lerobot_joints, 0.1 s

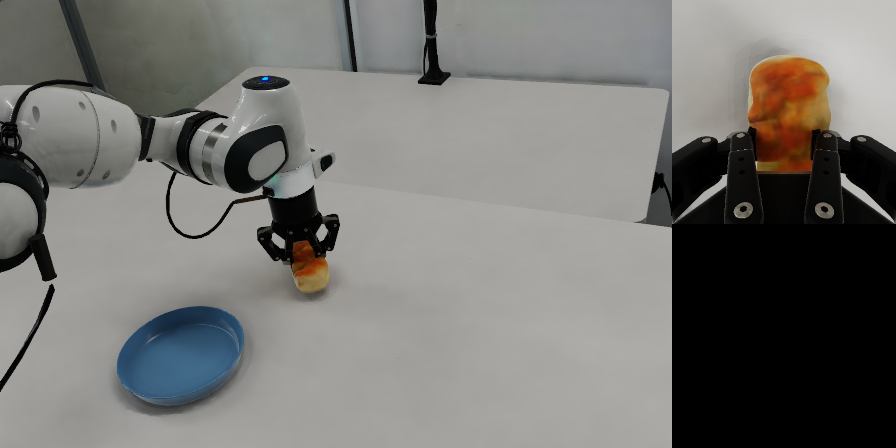R joints 11 35 -16 -88 11 124 -45, 710 -18 33, 3 1 -100, 61 -79 1, 40. Camera -12 -619 736, 67 49 -55, 51 -85 -13
{"j1.pos": 10.9, "j2.pos": 35.0, "j3.pos": -15.5, "j4.pos": -87.6, "j5.pos": 11.1, "j6.pos": 123.6, "j7.pos": -45.0, "grip.pos": 45}

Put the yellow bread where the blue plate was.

{"j1.pos": 11.2, "j2.pos": 37.6, "j3.pos": -15.7, "j4.pos": -83.4, "j5.pos": 11.0, "j6.pos": 120.4, "j7.pos": -43.2, "grip.pos": 0}
